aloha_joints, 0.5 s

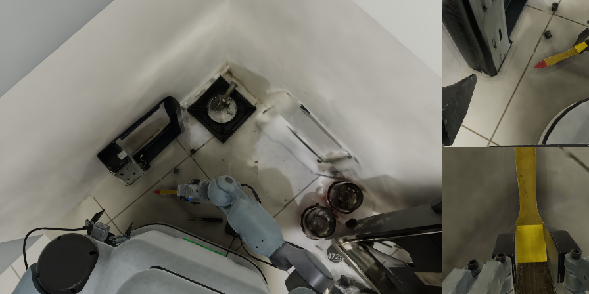R joints -48 77 -41 78 -25 -23 -49, 177 154 40, -18 47 -86, 93 36 1, 24. L joints 163 -71 -39 -125 -19 -19 -4, 34 297 266, 70 0 -71, 0 -100 0, 101. Camera 202 10 1358, 15 6 -99, 37 -93 0
[2.837, -1.243, -0.680, -2.188, -0.332, -0.336, -0.075, 1.00, -0.836, 1.342, -0.708, 1.370, -0.432, -0.396, -0.862, 0.24]

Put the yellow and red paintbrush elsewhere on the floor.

[2.837, -1.243, -0.680, -2.188, -0.332, -0.336, -0.075, 1.00, -0.835, 1.340, -0.705, 1.376, -0.432, -0.397, -0.864, 0.00]
